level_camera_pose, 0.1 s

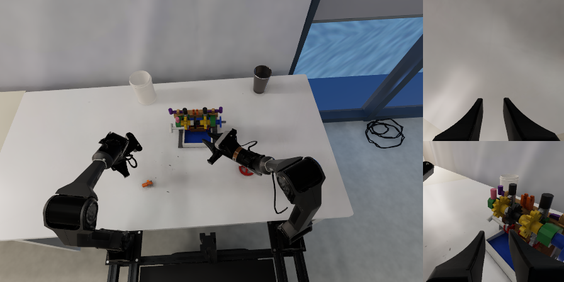R -34 817 470, -79 19 59, 59 -3 80, 29. L -397 856 388, -38 92 12, 56 33 -76, 26. Camera 979, -2 87 49, 100 3 0
R491704368421519559559497580029 L401714347462592512556533424026

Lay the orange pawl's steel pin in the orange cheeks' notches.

R491704368421519559559497580030 L400717340473596501581524447027
